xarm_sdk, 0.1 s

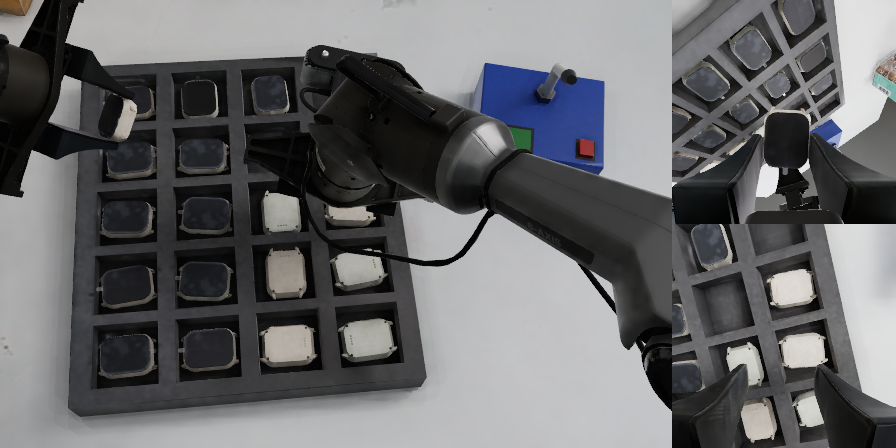R 318 -31 93, 28 6 -96, -16 -98 -11, 51. L 348 166 159, 22 -58 -79, 83 -31 46, 38. Camera -10 0 724, 41 -5 -91, -1 -100 5
right.set_servo_cartesian([317.9, -30.9, 93.3, -173.3, -15.4, -11.2])
right.set_gripper_position(438)
left.set_servo_cartesian([348.2, 165.9, 159.5, 149.5, 24.1, 55.7])
left.set_gripper_position(321)

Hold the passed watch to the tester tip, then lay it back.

right.set_servo_cartesian([290.8, -69.3, 112.9, -165.0, 5.2, -26.6])
right.set_gripper_position(448)
left.set_servo_cartesian([350.2, 151.1, 163.5, 147.4, 26.1, 54.4])
left.set_gripper_position(228)
